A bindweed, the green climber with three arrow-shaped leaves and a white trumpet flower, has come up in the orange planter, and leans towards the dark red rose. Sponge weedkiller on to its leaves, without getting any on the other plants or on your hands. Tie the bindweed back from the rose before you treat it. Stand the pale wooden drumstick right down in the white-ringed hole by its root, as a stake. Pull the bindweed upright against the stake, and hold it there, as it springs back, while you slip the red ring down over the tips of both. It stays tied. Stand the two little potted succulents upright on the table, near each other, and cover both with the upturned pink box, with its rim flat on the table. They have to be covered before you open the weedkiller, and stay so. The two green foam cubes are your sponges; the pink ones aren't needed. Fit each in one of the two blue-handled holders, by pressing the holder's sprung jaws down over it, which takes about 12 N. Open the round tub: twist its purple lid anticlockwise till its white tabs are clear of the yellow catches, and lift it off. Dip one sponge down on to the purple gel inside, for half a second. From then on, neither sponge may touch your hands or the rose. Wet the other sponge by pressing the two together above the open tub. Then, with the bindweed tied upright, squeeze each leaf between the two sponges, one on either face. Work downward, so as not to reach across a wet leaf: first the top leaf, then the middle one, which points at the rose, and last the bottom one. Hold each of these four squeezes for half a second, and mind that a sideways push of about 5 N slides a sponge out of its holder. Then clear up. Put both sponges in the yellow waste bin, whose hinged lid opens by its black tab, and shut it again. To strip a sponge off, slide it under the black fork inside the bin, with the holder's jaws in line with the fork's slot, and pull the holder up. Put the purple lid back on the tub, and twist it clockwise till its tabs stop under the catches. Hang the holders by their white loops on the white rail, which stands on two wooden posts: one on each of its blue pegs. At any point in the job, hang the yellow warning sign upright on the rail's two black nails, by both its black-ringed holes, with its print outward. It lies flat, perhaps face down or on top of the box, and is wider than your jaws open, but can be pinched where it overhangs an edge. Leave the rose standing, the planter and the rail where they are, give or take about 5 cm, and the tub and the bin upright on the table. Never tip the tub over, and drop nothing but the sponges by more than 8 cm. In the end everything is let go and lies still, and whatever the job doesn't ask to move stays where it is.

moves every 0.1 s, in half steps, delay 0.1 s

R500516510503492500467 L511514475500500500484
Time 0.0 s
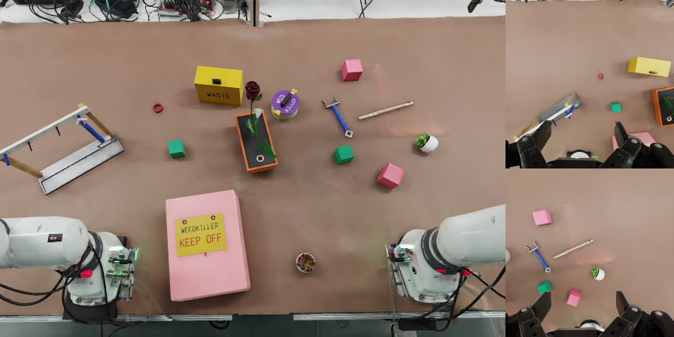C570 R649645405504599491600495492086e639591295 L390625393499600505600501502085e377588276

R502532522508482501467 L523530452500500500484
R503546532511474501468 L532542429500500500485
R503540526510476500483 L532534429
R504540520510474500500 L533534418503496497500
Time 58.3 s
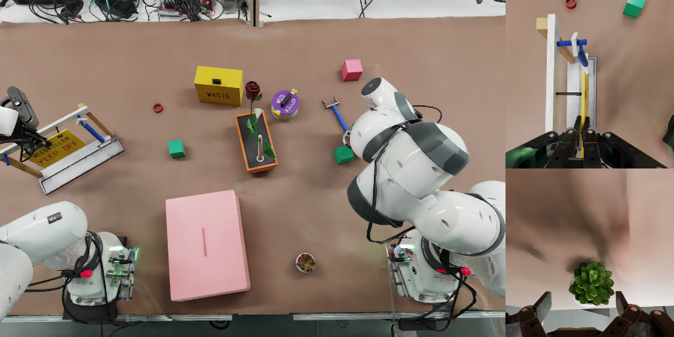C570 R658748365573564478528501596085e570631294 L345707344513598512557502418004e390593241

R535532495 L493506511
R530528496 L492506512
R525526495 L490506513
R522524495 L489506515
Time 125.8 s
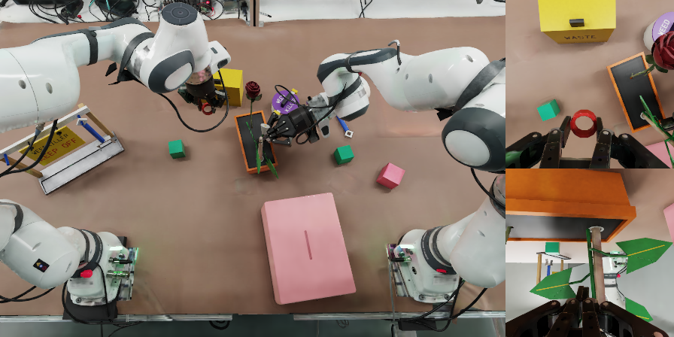C570 R506720352412531464538500408000e605607312 L467700369500600501599500485036e390591286

L545452445498492501490
L548452445497492503490
L549454444497490503490
L557452440497488503490
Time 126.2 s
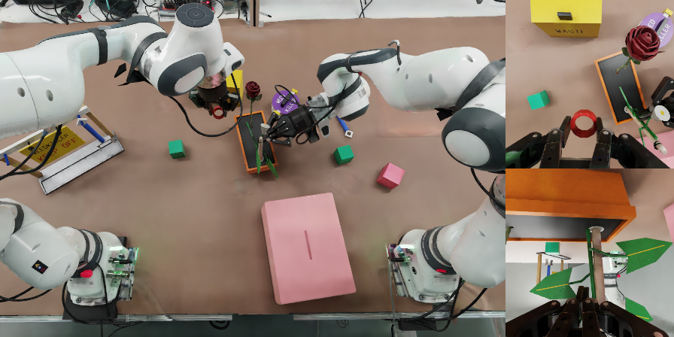C570 R506720352412531464538500408000e605607312 L476695363500600501600500490036e392591285

L548460448498490501490
L553464448498490501490
L558468447497488503490
L565466444497488503490
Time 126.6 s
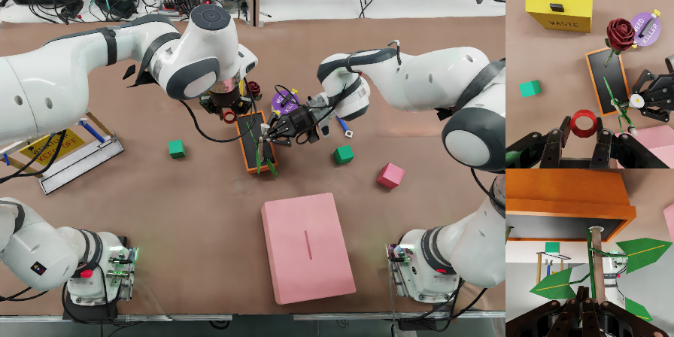C570 R506720352412531464538500408000e605607312 L485689356501600501600499497036e393591284

L557474453497490503490
L561480452498488504490
L564488452497486505490
L569490451495484504490
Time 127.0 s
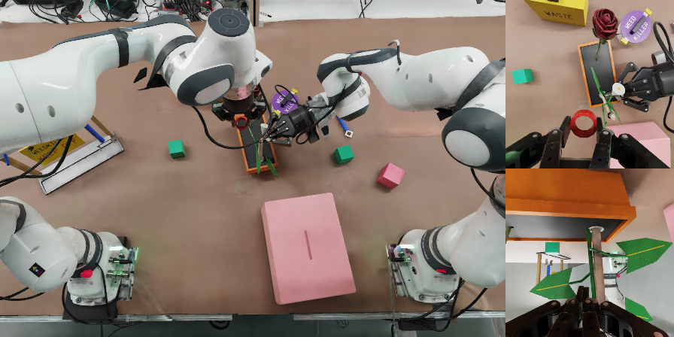C570 R505720352412531464538500408000e605607312 L494685349501600501600499505036e395591283

L564492455495486504490
L552506462497488503490
L537518472497488503490
L526524478497490503490
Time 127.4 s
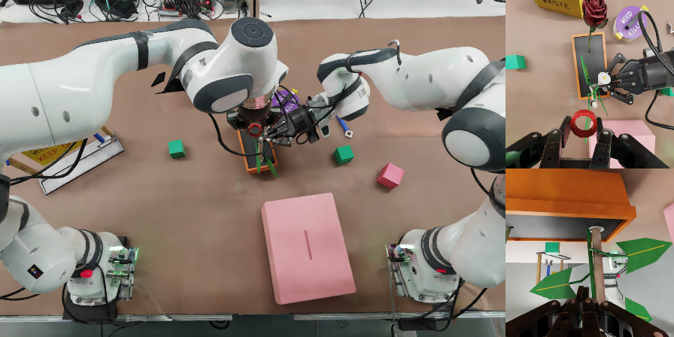C570 R505720352412531464538500408000e605607312 L503685343501600501599499513036e399593285

L522524482497492503490
L521518485498494501490
L521514485
L520512486500496500490
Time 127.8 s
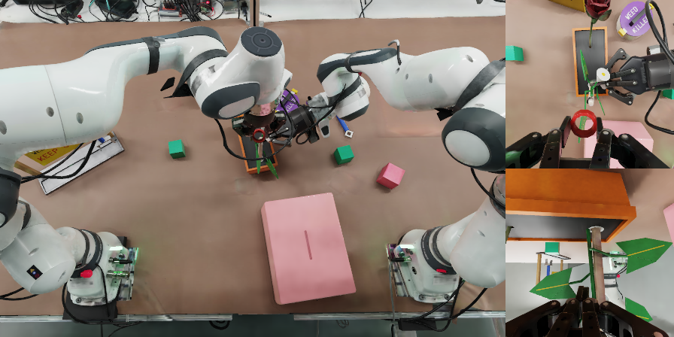C570 R505720352412531464538500408000e605607312 L505689341500600500598500519036e401594287

L519510485
L519512485498496501490
L515508487
L512506490
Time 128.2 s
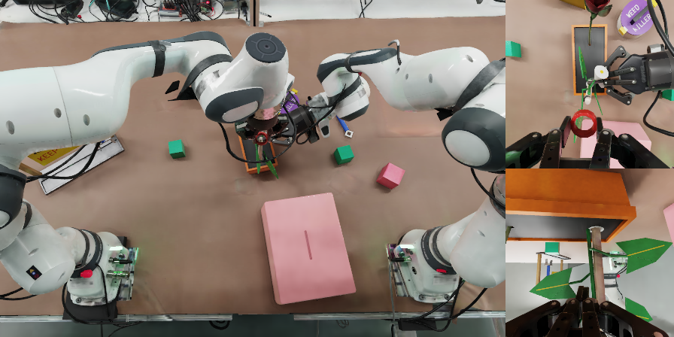C570 R505720352412531464538500408000e605607312 L507691340500600500598500522036e402595287

L509502492
L508498494
L508496494
L506496492
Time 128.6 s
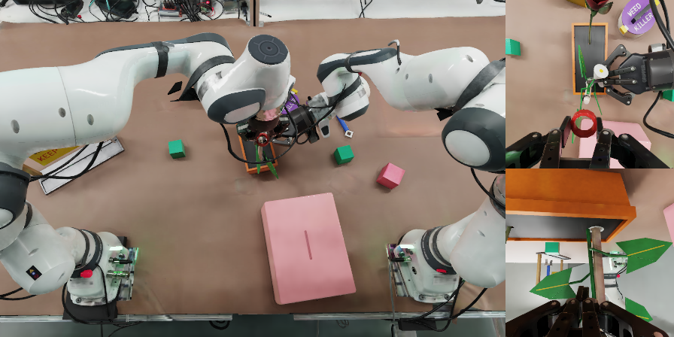C570 R505720352412531464538500408000e605607312 L508692340500600500597501523036e403595288

L506498492
L506498492
L506498492
L506498492
L506498492
L506498492
L505498493
L503500495
L499500496
hold
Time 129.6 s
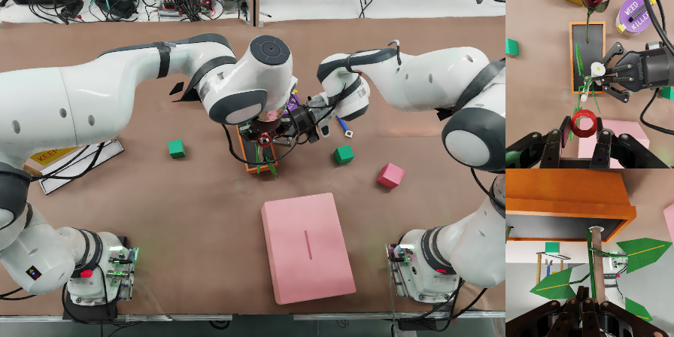C570 R505720352412531464538500408000e605607312 L509691339500600500598500522036e403595288

L496500498
L494498499
L494498499
L494498499
L494498499
L494498499
L497498500
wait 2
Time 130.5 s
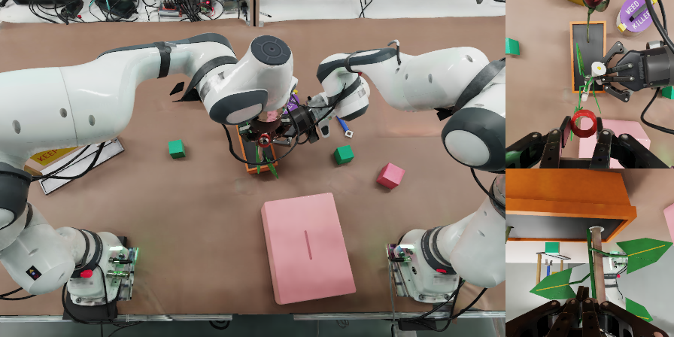C570 R505720352412531464538500408000e605607312 L509691339499600499598501522036e404595288

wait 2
L493506514
L489510525500498500490
L489512527
L489516530
L492516528
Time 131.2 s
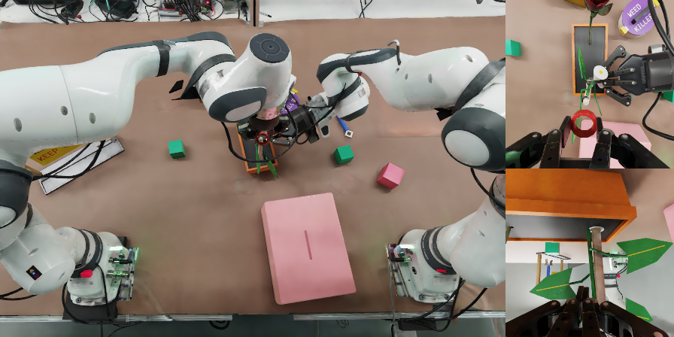C570 R505720352412531464538500408000e605607312 L508692341499600499597501523036e404596289

L495516525
L498514523
L500516518
L503518516
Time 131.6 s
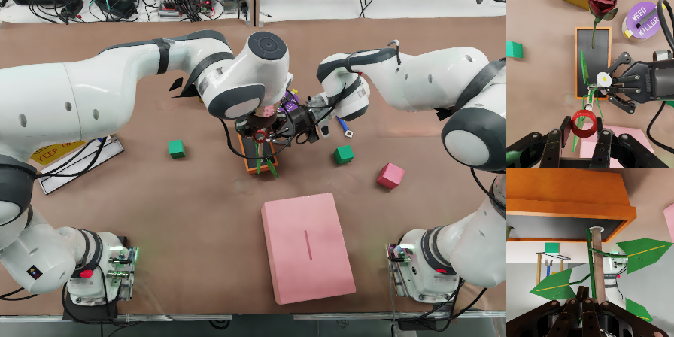C570 R505720352412531464538500408000e605608312 L506694343498600499597503524036e404596290

L503520513
L503518513
L502514512
L500508510
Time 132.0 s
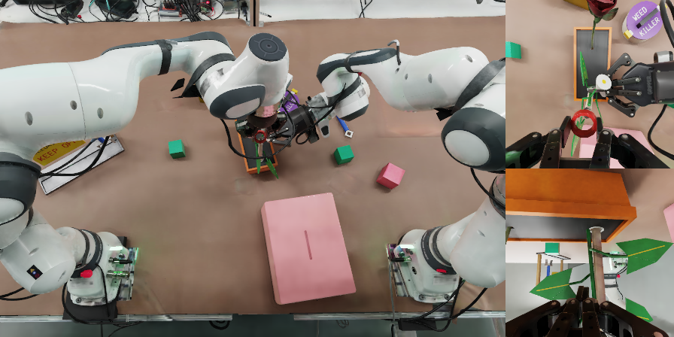C570 R505720352412531464538500408000e605608312 L506696344498600499597503525036e405597291

L499504508
L499502508
L499502508
L499502508
L499502508
L498504507
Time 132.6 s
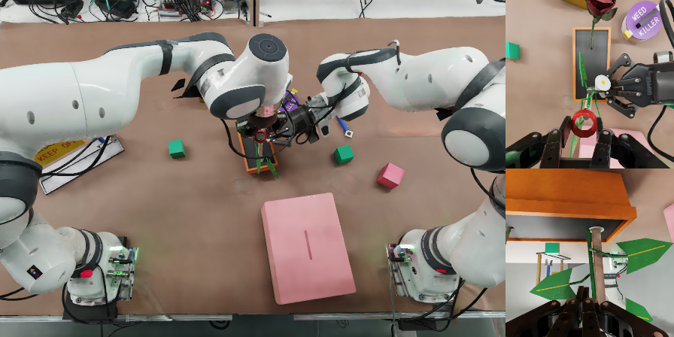C570 R505720352412531464538500408000e605608312 L507696345498600499597502524036e405597291

L497504503
L497504500
L497504497
L496504495
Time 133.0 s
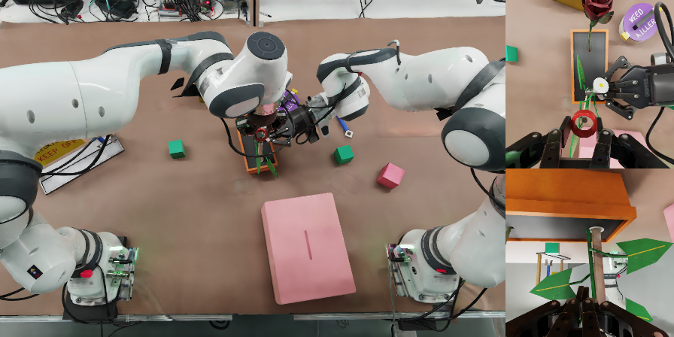C570 R505720352412531464538500408000e605608312 L507696346499600500597501523036e405597291

L496504495
L496504495
L496504495
L496504495
L497504497
L497502497
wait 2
